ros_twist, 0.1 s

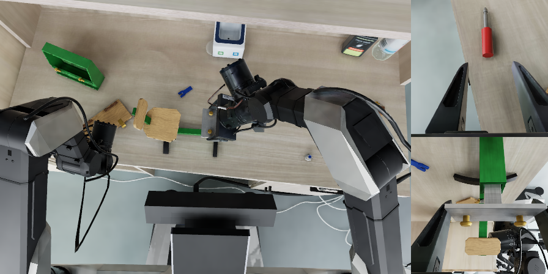R 357 -13 119, 2 50 -87, -100 5 0, 76. L 301 411 33, 28 82 -50, 95 -32 0, 40. Camera 152 -2 830, 23 0 -97, 2 -100 0

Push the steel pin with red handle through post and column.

right_twist: {linear: {x: 0.000, y: 0.000, z: 0.000}, angular: {x: 0.00, y: 0.00, z: 0.00}}
right_gripper: {position: 0.035}
left_twist: {linear: {x: 0.015, y: 0.058, z: -0.039}, angular: {x: 0.04, y: 0.00, z: 0.02}}
left_gripper: {position: 0.039}
